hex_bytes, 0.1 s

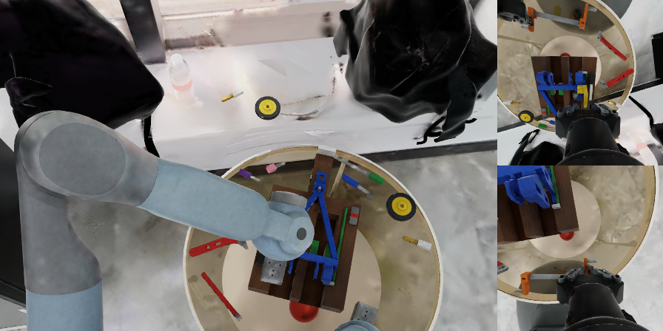R 184 1164 51, 1 100 0, 91 -1 -41, 9. L 68 1044 298, 6 96 26, -97 -1 23, 21. Camera 1232, 0 92 40, 100 0 0

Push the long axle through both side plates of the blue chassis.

800800800800800800FFF800800800800800800C25
